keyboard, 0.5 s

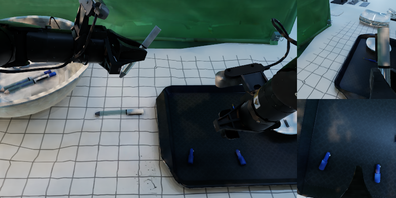R 199 414 303, -2 94 33, 97 -6 24, 56. L -12 298 402, 89 30 35, 38 -8 -92, 13. Camera 518, 2 74 67, 100 -3 0

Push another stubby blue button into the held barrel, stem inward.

R> d17 f30 s16 k6 e2 L> x13
